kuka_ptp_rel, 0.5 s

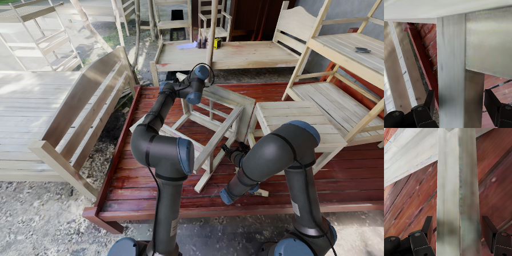R joints -57 -126 -135 44 77 69, 589 -149 48, 77 24 -59, -35 -62 -70, 59. L joints -101 -133 -49 -61 128 30, 851 165 324, 46 53 -71, -36 -62 -70, 60. Camera -67 33 952, 69 3 -73, 1 -100 -3

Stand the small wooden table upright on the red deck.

R: PTP_REL {A1 0.06, A2 1.43, A3 -0.08, A4 -1.66, A5 -0.07, A6 -0.01}
R: GRIP(10.6)
L: PTP_REL {A1 -0.05, A2 -0.07, A3 0.96, A4 -1.05, A5 0.37, A6 0.25}
L: GRIP(10.2)
